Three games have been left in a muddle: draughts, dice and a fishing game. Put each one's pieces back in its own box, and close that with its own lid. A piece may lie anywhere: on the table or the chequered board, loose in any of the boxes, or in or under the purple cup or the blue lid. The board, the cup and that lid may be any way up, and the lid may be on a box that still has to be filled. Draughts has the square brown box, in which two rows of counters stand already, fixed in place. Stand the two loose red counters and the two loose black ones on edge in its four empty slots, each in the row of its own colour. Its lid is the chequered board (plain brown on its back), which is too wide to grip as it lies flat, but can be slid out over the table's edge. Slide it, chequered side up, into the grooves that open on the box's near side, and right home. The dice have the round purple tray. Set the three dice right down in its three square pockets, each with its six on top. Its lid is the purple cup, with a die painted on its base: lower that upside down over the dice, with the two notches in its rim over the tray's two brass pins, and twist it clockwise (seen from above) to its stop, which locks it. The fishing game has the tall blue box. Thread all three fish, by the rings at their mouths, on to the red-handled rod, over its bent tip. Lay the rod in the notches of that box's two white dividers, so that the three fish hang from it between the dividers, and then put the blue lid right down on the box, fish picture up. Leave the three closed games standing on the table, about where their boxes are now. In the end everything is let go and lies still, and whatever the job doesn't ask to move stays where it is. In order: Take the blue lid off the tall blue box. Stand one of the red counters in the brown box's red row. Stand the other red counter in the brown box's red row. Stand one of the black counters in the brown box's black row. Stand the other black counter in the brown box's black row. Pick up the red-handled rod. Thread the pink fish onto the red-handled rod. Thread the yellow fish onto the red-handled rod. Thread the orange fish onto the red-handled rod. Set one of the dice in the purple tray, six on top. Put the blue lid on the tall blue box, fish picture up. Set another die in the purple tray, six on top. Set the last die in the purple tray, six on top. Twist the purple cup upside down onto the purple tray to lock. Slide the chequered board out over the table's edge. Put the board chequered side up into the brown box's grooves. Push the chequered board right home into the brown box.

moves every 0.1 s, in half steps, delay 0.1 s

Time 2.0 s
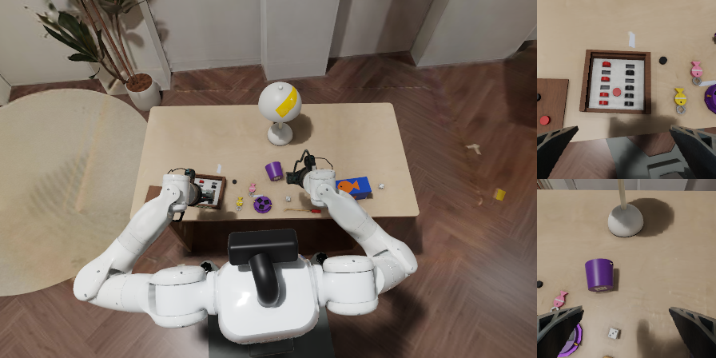C562 R535771396488584552599505514084e598745313 L437774377504593535600499492084e389731294

R548510471471506484500e540414534 L485508485486502503500
R518498497492502494500 L490504493492500502500e486460507
R504504496492500498500 L494500500e484458505
R503508490488500499500 L492498502
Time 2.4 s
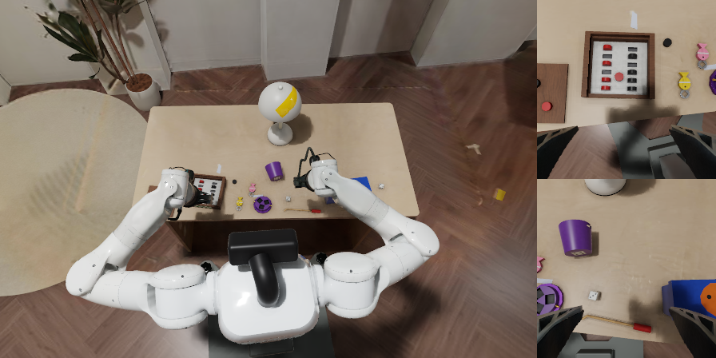C562 R541773391495592538599500512084e605729321 L436775375503596529600500491084e387726296

R507508490486500497500e507468514
R507508490486500497500e507466516
R506508492488500497500 Le490472501
R502506496492500500500 Le490464501
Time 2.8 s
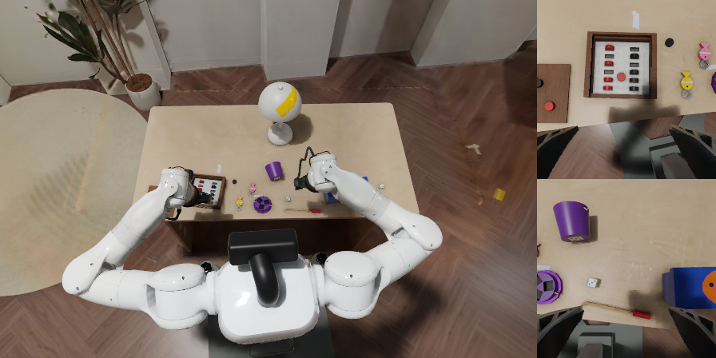C562 R542775389496595530599500512084e606725323 L436775375503596529600500491084e386723296

R502502500 L494498500
Re504484504
Re504484502
R504498500
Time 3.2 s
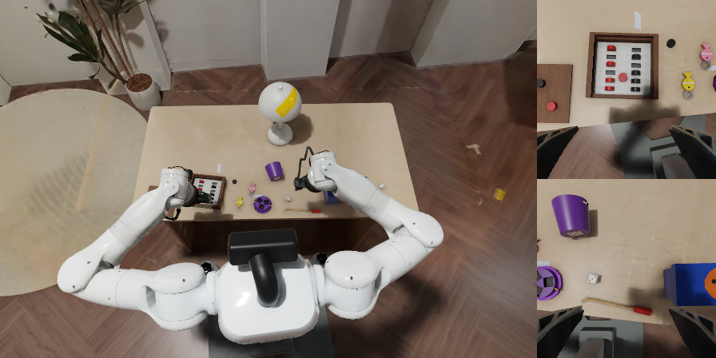C562 R542775389496596529599500512084e606724324 L435775375503596529600500491084e385720296

hold
hold
hold
hold
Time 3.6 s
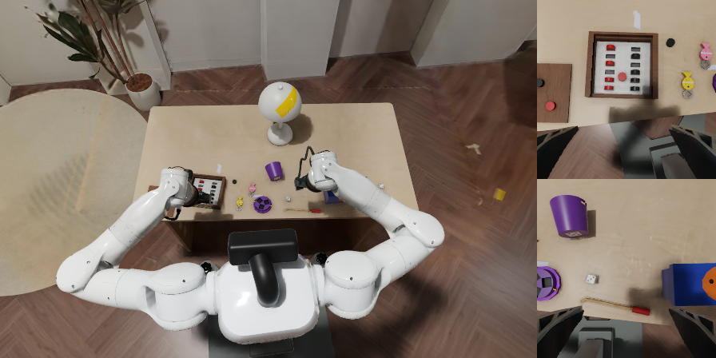C562 R542775389497596529599500512084e606723324 L435775375503596529600500491084e385720296

hold
hold
hold
R516506505500516500500
R532512508500534500500
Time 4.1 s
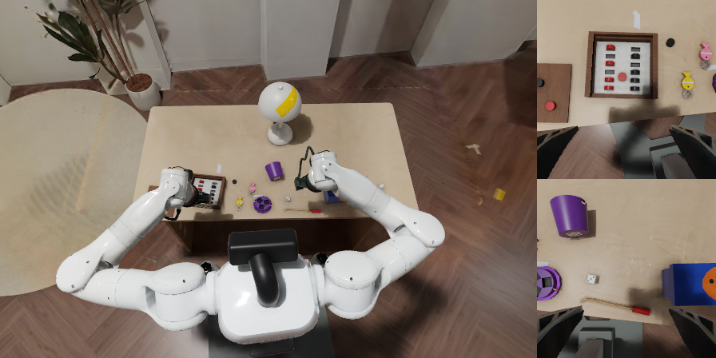C562 R543775389497596529600501508084e607723323 L435775375503596529600500491084e385719296

R541516510500540498500
R542516508498538500500e508476500
R544514509498538500500e510472503
R545510513500540498500
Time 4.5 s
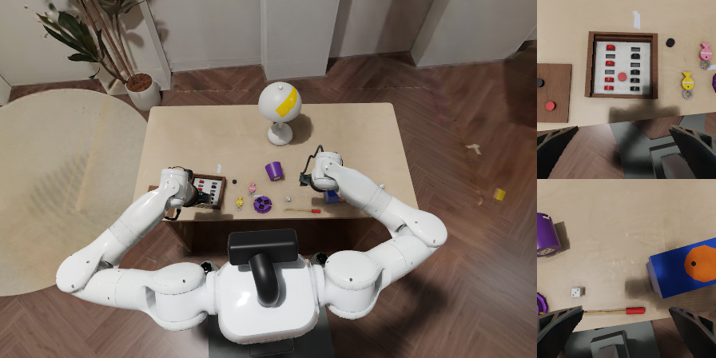C562 R552778391506596528597501475084e608721323 L435775375503596529600500491084e385719296

R541510510500538498500
R541512510498538500500
R540512508498540500500e502480506
R541510510500540498500e502478508
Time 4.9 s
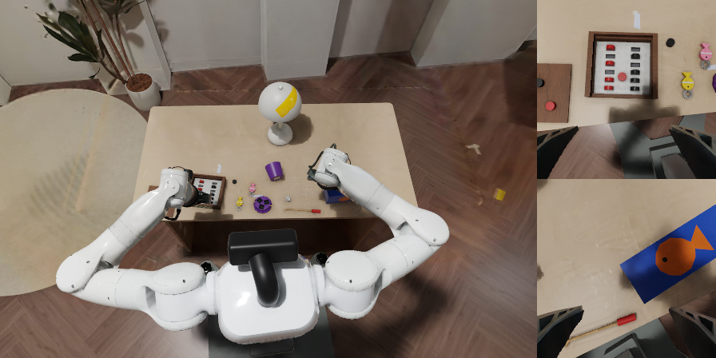C562 R560781393514596524586501448084e608719324 L435775375503596529600500491084e385719296

R543510513500538498500
R543512511498538500500
R542512508498538500500
R542512508500540500500
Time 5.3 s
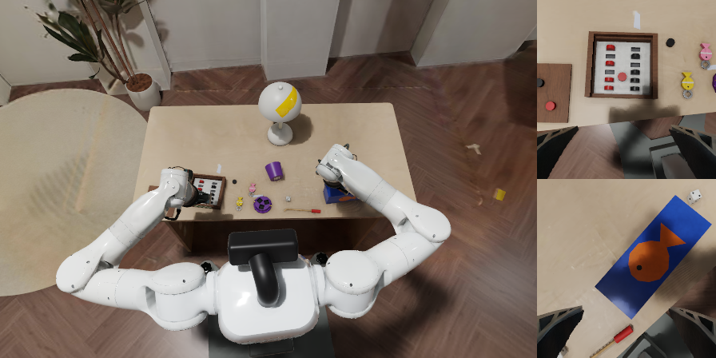C562 R567783395519596520570501429084e608716325 L435775375503596529600500491084e385719296

R540514508500540500500
R540514508498538500500
R538516508498538500500
R538518508498540498500
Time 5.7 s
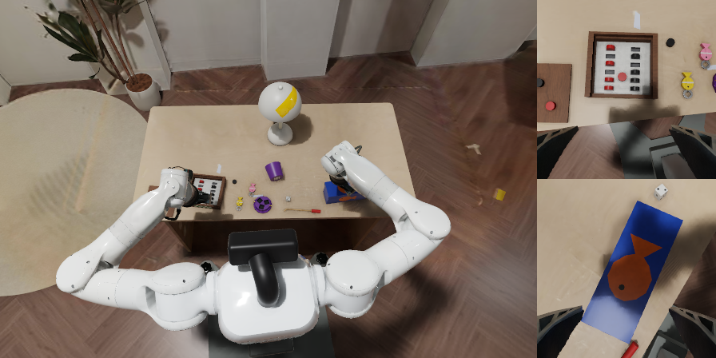C562 R575785396523596514547501412084e608715326 L435775375503596529600500491084e385719296

R534522506498538500500
R528520508498532500500
R520518505498524500500e495488512
R510520501498516500500e495484512
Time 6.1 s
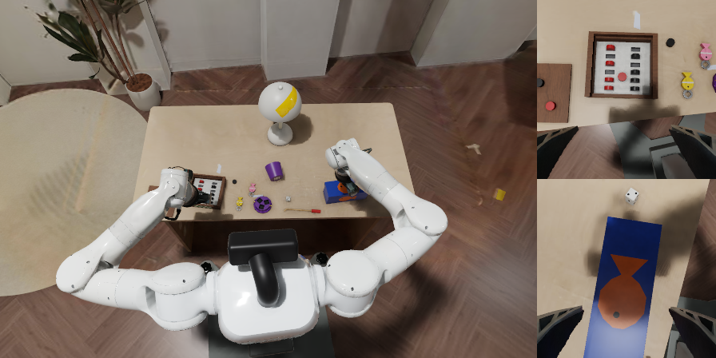C562 R581790397525597506524500403084e606714328 L435775375503596529600500491084e385719296

R512514503500510498500
R506514502500508498500
R504514502500508500500
R504516500500508500500
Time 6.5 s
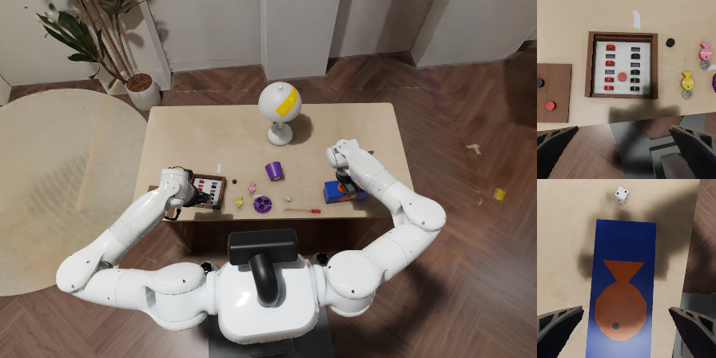C562 R582792398526596505518500402084e605713330 L435775375503596529600500491084e385719296

R504518498500510500500e496492508
R502514498500508500500e495488510
R504504502
hold
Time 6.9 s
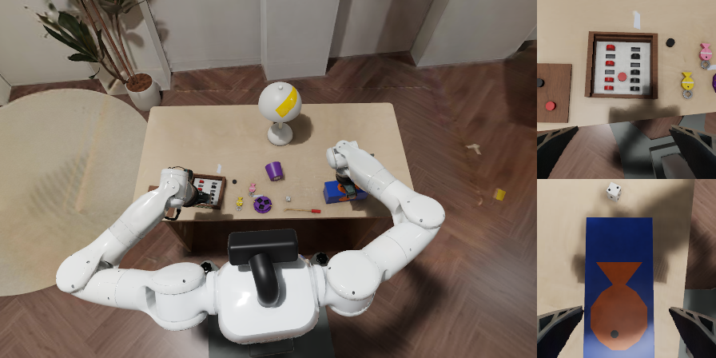C562 R583795398527596504513500401084e605712331 L435775375503596529600500491084e385719296

hold
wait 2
R500508504
R500514506
R500516504500498502500
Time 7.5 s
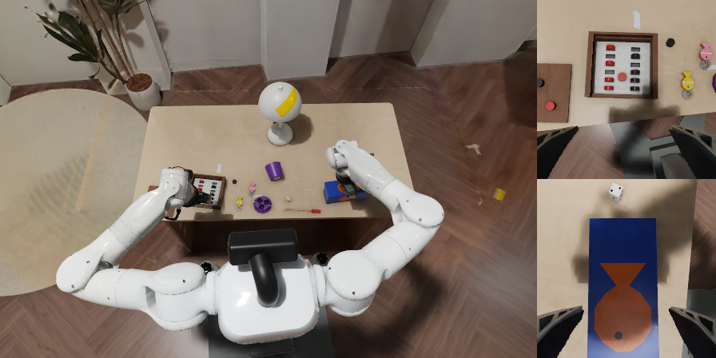C562 R583796399526596505513501401084e604713331 L435775375503596529600500491084e385719296

R500514502
R502514500
R502514500
R502514498
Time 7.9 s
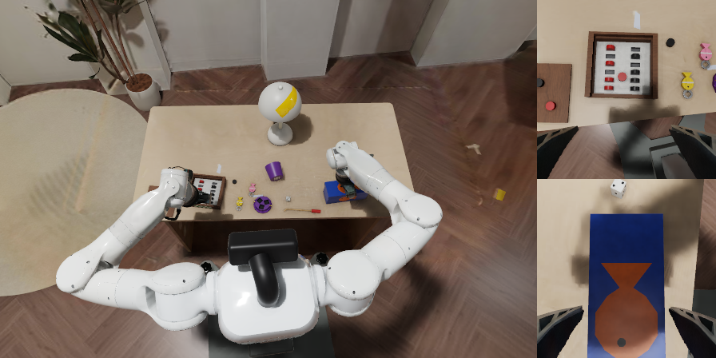C562 R583798400526597505514501401084e604713332 L435775375503596529600500491084e385719296

R500508498
R498504498
hold
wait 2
R500502498500500500472
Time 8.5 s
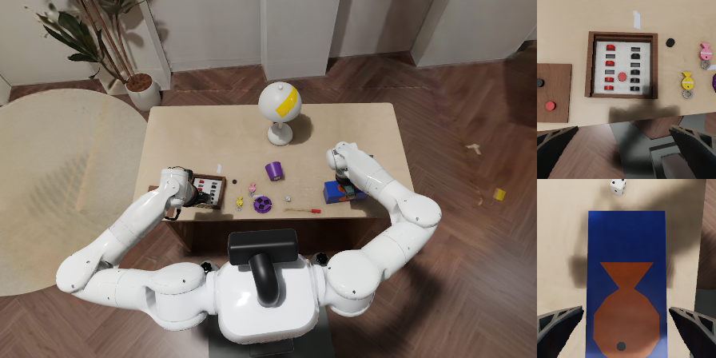C562 R583799399526597505514501401084e604714332 L435775375503596529600500491084e385719296

R500502498500500500472
R500500500500500500483
R500500500500500500490
R500500500500500500490
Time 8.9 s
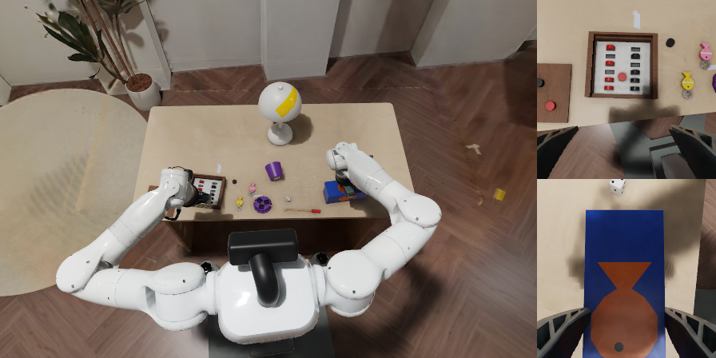C562 R583799399526597505514501401067e604713331 L435775375503596529600500491084e384720295

R500500500500500500490
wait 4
R500470502 L499518512506512496460
R500440504500498500490 L497534524514526493460
R501444510 L491534512508518494460
R498464536502494500490 L492530508504514496480
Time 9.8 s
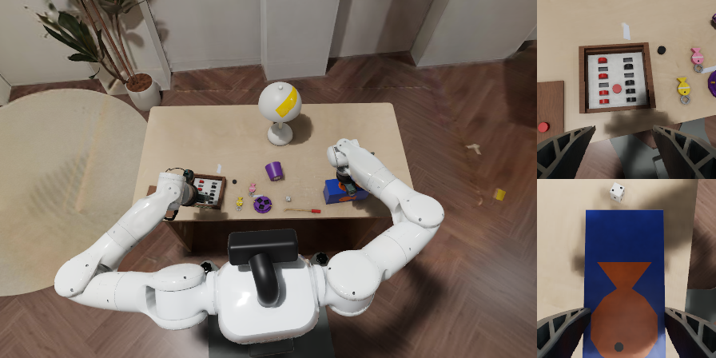C562 R583791400525597504516500401067e603712333 L435779379511593536597498477036e384719292

R495474558500492500490 L495530518508520494492e493478486
R492472568502492500490 L491534515508520492500e491470487
R494498564502494500490 L485530515508518494500
R494524564502494500490 L489530517510518495500
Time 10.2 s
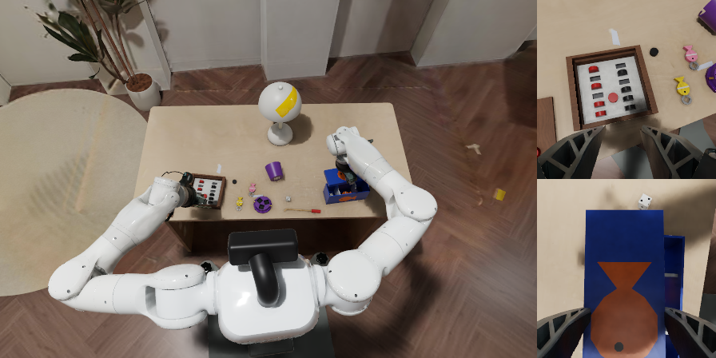C562 R582789411525597506521501402067e598711338 L435784383520589541593495464032e383717290

R492536564500492500490 L491534515508520494500
R498526538 L492526506504512498500
R498536530500496498490 L491524510506510496500
R500552534500494498490 L495528516508518494500
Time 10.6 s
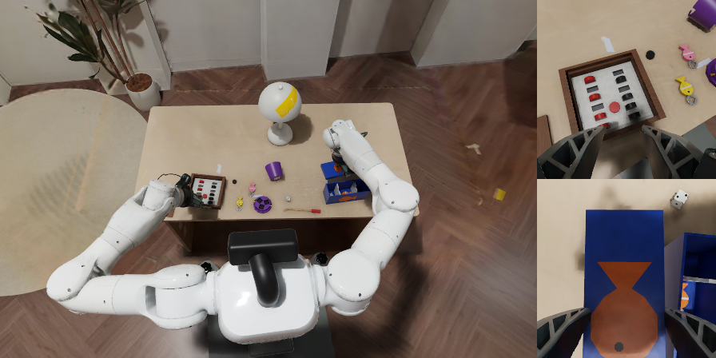C562 R580795421525597508525502403067e589715345 L434788386528585544588495452032e383716289

R496564534498494500490 L487536515508520494500
R501568522500494500490 L493540522512524493500
R503568510 L493544524512526493500
R504548500498498498490 L495534516508516494500
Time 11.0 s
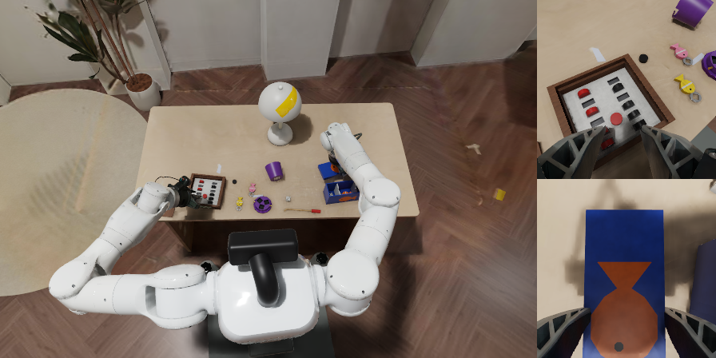C562 R579810426524597509530501405067e581720348 L433796390541579545577497436032e384719290

R502532500 L497530516508516494500
R502526502 L501532518510522493500
R502526500e488522497 L497536516508518492500
R502514500e494516496 L499528512506512496500
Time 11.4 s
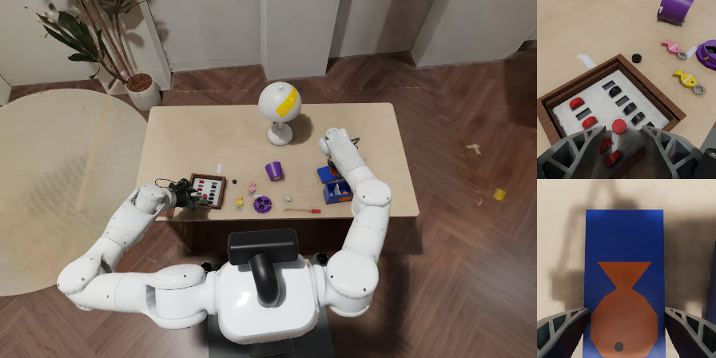C562 R580815427525596509531501405067e577723349 L433802393551574544567498426032e385723293

R496504498 L502524508506508498500
L506518508504508496500
L504518504502506496500
L504516506502504498500
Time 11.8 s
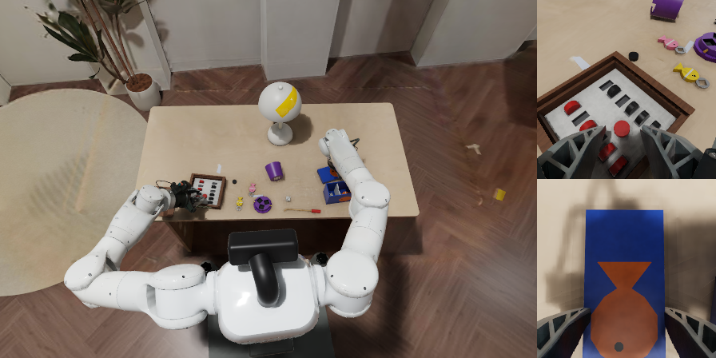C562 R580815427525596509530501405067e577725349 L434805395554572544563500422032e387726295

L504516504502506498500
L506516504504506498500
L502512504
L502508502
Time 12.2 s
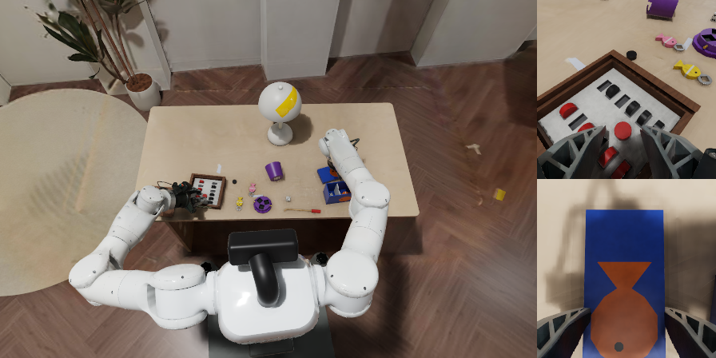C562 R580815427525597509530501405067e577725349 L434807395556571543560501420032e388728296

hold
hold
hold
R500502500500500500514
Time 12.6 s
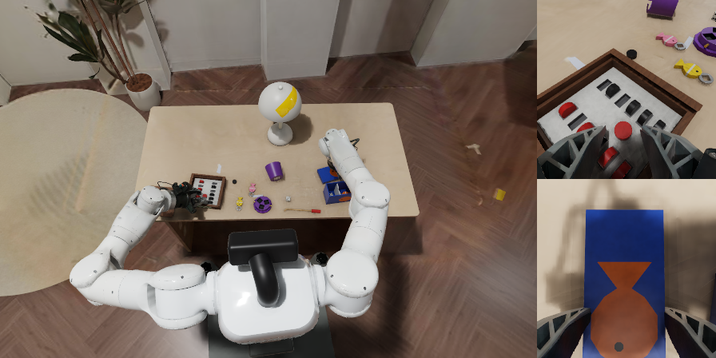C562 R580815427525597509530501405067e577725349 L434808395556571543560501420032e388728296

R500500500500500500509
R500500500500500500505
R500496502
R500496502
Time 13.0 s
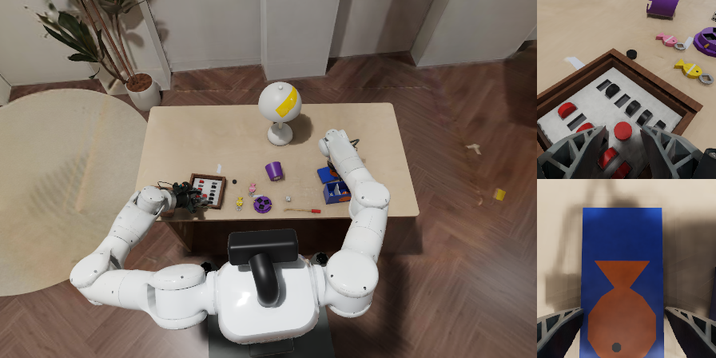C562 R579815426525597508531501405076e577725348 L434808396556571543560501420032e388728296

R502498502
hold
L502506502
L506512504
L508516504
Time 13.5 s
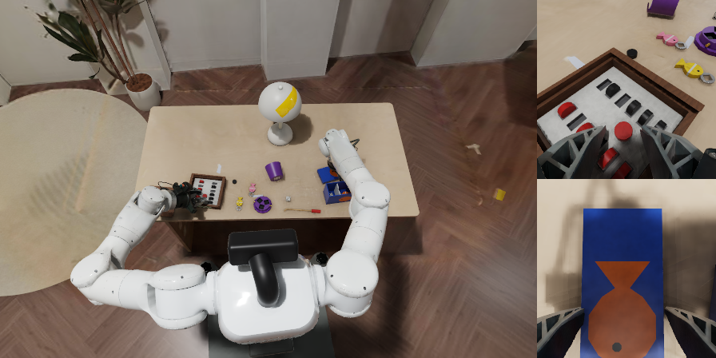C562 R580815426525597508530501405076e577725348 L435809396556571543560501420032e388729297

L506512504
L504510504
L504510504
L504510504
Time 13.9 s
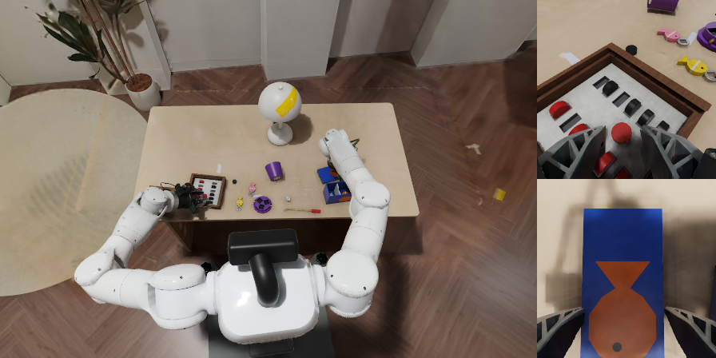C562 R580815426525597509530501405076e577725348 L436812396556571543560501420032e389731298

L502506504
hold
hold
hold
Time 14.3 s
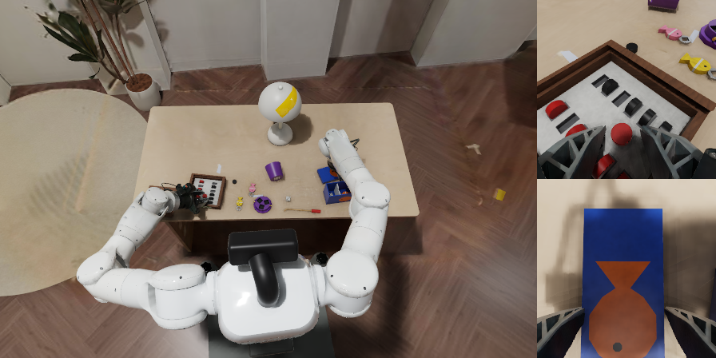C562 R580815426525597509530501405076e577725348 L436813397556571543560501420032e390732298

L500498500500502498477
L500498500500502498477
L498498500500500500488
L500498500500500500492
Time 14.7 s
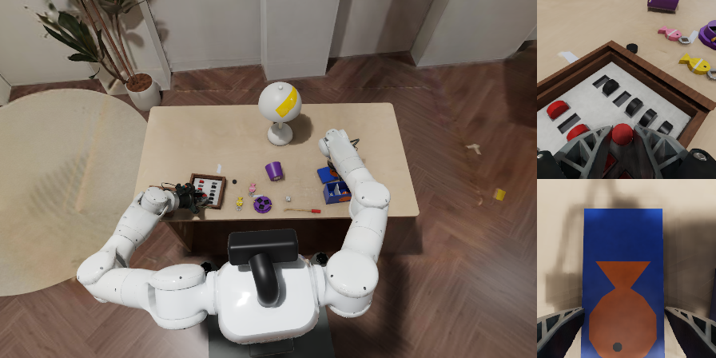C562 R580815426525597509530501405076e577724348 L436812397557570543560501420018e390731298

L500500500500500500492
L498500500500500500492
hold
R496472500500498500508 L500480500502504502490
R494444498500498500508 L500458500504508506490
R492428498500496502505 L500464502507514512490
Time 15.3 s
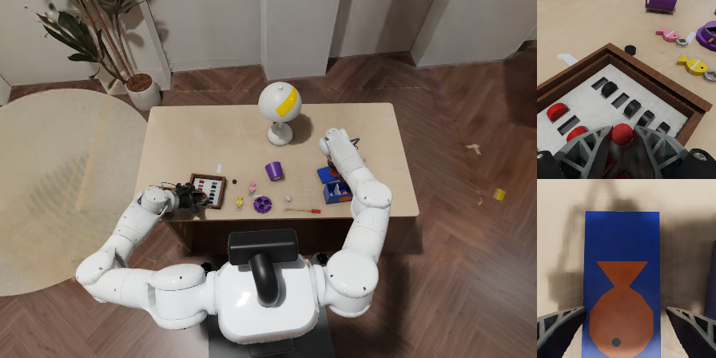C562 R579808426525597508531500405082e581722348 L436808397556572542557504418018e389730298

R492426498500494504500 L500482504511520517490
R494440498 L502496500509518513490
R495440488500494502500 L500496500507518512490
R491436475498492502500 L500496500509522515490
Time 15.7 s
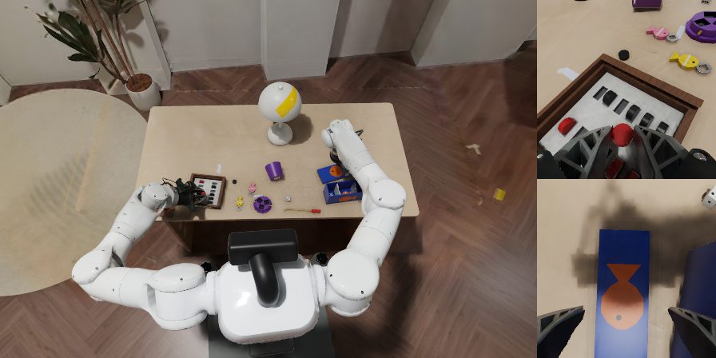C562 R579797424523597509535500406083e587717345 L436807397554575539546513412018e388728299

R495438480500494502500 L500494502509520515490
R490454463500494502500 L500496500509518515490
R489466443500494502500 L502496500509520515490
R491474443500494502500 L500496502507518514490
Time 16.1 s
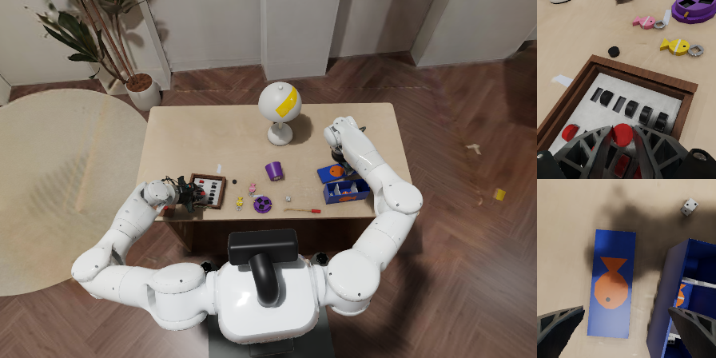C562 R578787416521597509538500408083e595713340 L435807397551578537530524408018e388727300

R489492441498492502500 L500496502509518515490
R490508433498492502500 L504496502509522515490
R492518433498494502500 L502498500507520512490
R492526435498494502500 L502496504509520513490
